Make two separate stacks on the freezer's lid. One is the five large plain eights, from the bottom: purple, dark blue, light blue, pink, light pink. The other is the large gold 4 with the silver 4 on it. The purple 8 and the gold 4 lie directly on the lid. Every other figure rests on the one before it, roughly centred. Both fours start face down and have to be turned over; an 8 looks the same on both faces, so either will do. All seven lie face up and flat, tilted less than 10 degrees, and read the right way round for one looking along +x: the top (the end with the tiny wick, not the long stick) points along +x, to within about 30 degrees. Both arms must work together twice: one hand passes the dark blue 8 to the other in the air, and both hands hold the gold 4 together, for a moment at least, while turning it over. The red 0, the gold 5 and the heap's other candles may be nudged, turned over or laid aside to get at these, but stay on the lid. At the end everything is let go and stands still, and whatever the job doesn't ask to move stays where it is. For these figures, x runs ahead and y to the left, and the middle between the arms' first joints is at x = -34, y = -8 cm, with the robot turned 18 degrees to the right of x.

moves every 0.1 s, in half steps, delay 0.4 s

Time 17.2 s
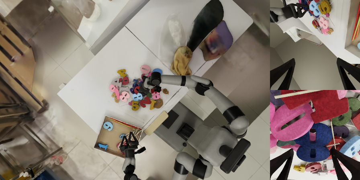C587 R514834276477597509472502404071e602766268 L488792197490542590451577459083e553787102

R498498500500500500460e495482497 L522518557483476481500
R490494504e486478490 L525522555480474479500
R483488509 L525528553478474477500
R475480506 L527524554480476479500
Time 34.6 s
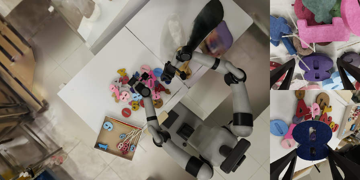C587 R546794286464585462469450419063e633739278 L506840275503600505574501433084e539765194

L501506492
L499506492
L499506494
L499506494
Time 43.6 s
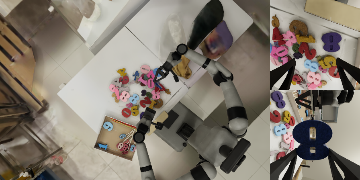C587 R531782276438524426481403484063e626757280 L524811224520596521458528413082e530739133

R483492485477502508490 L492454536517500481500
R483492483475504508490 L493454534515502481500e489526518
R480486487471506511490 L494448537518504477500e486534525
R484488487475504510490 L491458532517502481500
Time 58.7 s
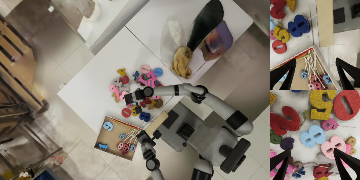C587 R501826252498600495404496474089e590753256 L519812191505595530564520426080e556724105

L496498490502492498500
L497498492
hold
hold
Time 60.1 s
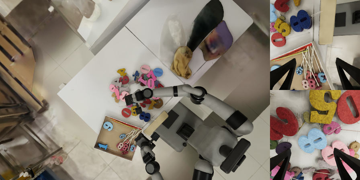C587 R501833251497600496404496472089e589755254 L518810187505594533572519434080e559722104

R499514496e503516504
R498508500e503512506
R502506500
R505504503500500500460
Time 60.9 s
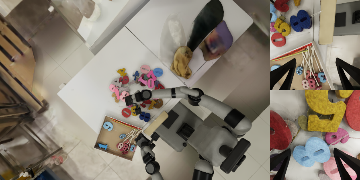C587 R500841250496600497404495473082e588760253 L518810187505594533572519434080e559722104

R505496503502500500460
R506476499
R507462503
R501440508
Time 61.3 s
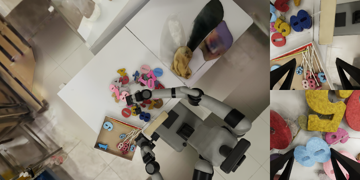C587 R500841250496600496404495472073e588760253 L518810187505594533572519434080e559722104

R501432508
R499446506
R499464506
R501484506
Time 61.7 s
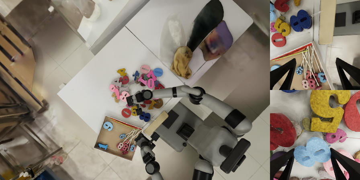C587 R501837249497600496404496471073e589758255 L518810187505594533572519434080e559722104

R503492504
R500494502
R500496502
hold
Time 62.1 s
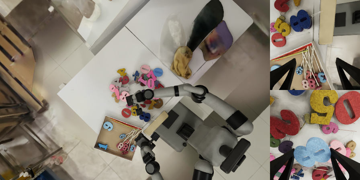C587 R501828250496600497404496471073e591754257 L518810187505594533572519434080e559722104

R500496502
hold
hold
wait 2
R500498498500498500490
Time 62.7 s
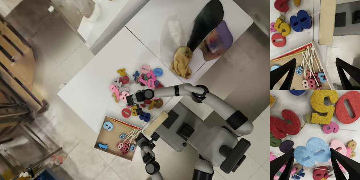C587 R501827250496600497404496472073e591753257 L518810187505594533572519434080e559722104

R501496496500494502490
R503492491503486506490
R506490489504478510490
R508488485506470513490
R510488486509466515490
R510486486509466517490
R510486486509466517490
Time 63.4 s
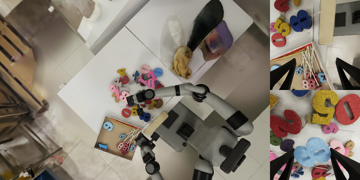C587 R502826249495600498406494467073e593752258 L518810187505594533572519434080e559722104

R510486486509464517490
R512488486509464515490e523498518
R512488484509464515490e523500518
R509490482507464515490
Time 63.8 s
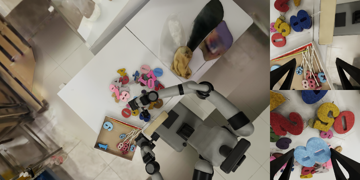C587 R504823245484599500417487446073e597750262 L518810187505594533572519434080e559722104

R511494482507464515490
R515496481507464515490
R513494482509464515490
R513496482508464513490
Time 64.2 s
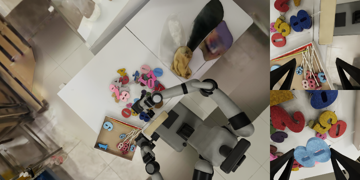C587 R506819241473596501436483426073e601748265 L518810187505594533572519434080e559722104

R515498479508464511490
R515500479508462509490e510510509
R517502479509462503490e501512504
R514506477506464499490
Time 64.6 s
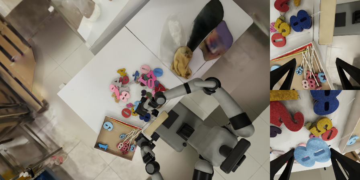C587 R508818238463593498458481411073e605746267 L518810187505594533572519434080e559722104

R516508473507462495490
R513506469507462491490
R512506472508464487490
R510504474510464486490
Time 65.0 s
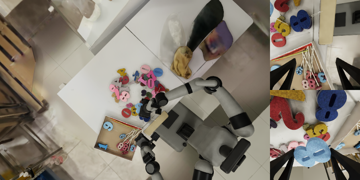C587 R510817234459591494483486402073e606746268 L518810187505594533572519434080e559722104

R510506474512466484490e459512470
R512510472511466480490e456516465
R511514470509468478490
R515518469509468478490
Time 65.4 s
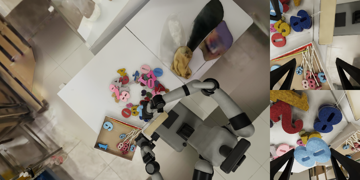C587 R514819230469594490508492401073e601746265 L518810187505594533572519434080e559722104

R513514471507470481490
R510510474505476483490
R511512478506480485490e473484460
R508508485503488491490e485468468
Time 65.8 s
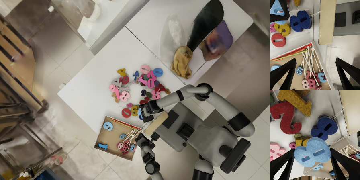C587 R516820227483598493530499405073e593748258 L518810187505594533572519434080e559722104

R502500489505488493490
R499498492505486491490
R508508487504486489490
R508506487505490491490e489476467
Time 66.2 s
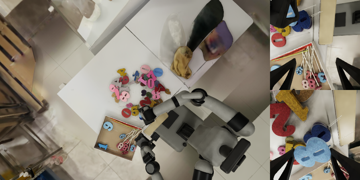C587 R519823222496600496545498411073e587749251 L518810187505594533572519434080e559722104

R503502493505492495490e490468465
R497496494
R499496492
R501502496
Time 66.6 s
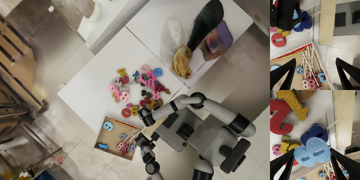C587 R520824221501600498553498415073e585746246 L518810187505594533572519434080e559722104

hold
hold
R501508496
R501514494
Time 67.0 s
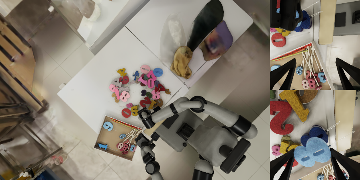C587 R520824221502600501555500416073e584743243 L518810187505594533572519434080e559722104

R501528492
R501540492500502500490
R501544494
R501542494
R500534498
R500526500e497504492
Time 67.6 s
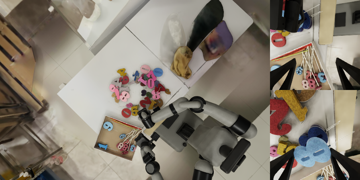C587 R520827220502600500555499416073e583744242 L518810187505594533572519434080e559722104

R498516502e499498492
R500508500
R498502498500500502516
R500502500500500502516
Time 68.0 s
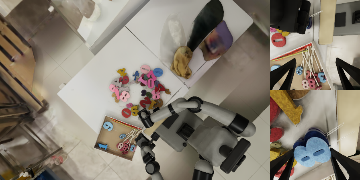C587 R520834219502600499554498416073e583749242 L518810187505594533572519434080e559722104

R500502502500500500514
hold
R500498500
R498492502
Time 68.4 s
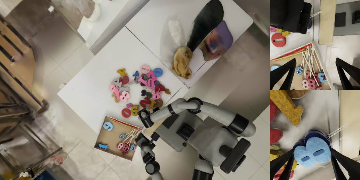C587 R520836219502600500554499416079e582749241 L518810187505594533572519434080e559722104

R502476502
R506460501
R515448508500502502500
R525446518502506502500
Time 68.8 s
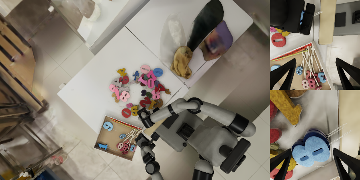C587 R520836218502600499554499416087e582748241 L518810187505594533572519434080e559722104

R531454539503516506496
R533462551501524508500
R534476567500532512492
R527484575500536514494
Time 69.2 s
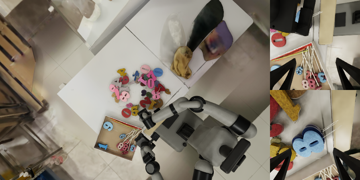C587 R521828217500600498554498416087e585744244 L518810187505594533572519434080e559722104

R531492578500536514492 Le509506503
R529492574498536514495 Le509506503
R532490572498536514492 L493494505
R530488572498538514494 L491490508
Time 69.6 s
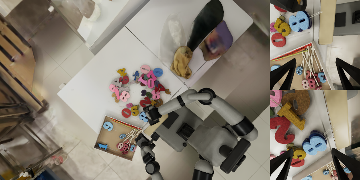C587 R527821226493600497538500408079e595736254 L518810187505594533572519434080e559722104

R532490570498538514492e580494543 L503506506
R532490572498538514495e580502541 L510510511498496498500
R534494569496538515492 L518514534499488496487
R536496569496536513495 L530516556501482496487
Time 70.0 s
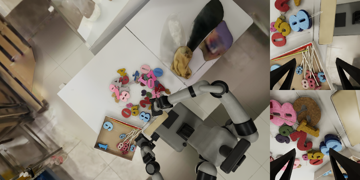C587 R533819239482598498514501401068e608731263 L517810187505594533573520434080e560722104

R532496560496532511492 L537518567501484494477
R527496552498528511494 L539520566499484494484
R525496542499524508500 L532520560499484496493e452510553
R525496542497524509495e551508512 L533518563499484496485e451510561
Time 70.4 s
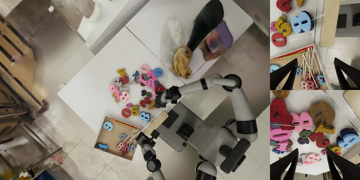C587 R538817252470595503487499401057e623729270 L519811192503594533577519439070e556724106

R524496545498526511495e553510512 L525514565498482498485
R526500546497526509500 L521514563498484500493
R530502544497524507495 L530524556497484496485
R525500542497526509495 L530526556495480495484
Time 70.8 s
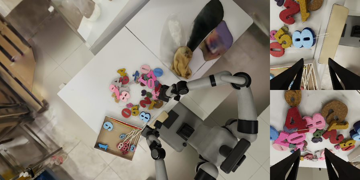C587 R542816262464593507469496405049e634728272 L527815204504594534586514451046e546728113

R525500540497524509500 L528522558495482497493
R527500540497524509494 L530524558496484499492
R527498542495526509494 L530526558495484497492
R525498540495524509500e539510502 L528524558495484497500
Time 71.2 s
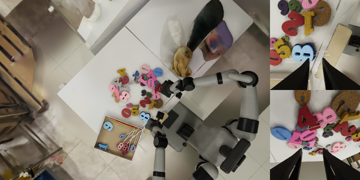C587 R546814271458590513453491412041e643729273 L532817217502594535592512464021e536734125

R525500540497524509495e539512502 L530524558496484499500
R527502542497526509495 L532524560496484499500
R525500542497524509500 L532522558494484499500
R525498542497524509495 L523514551494486503500e545380614
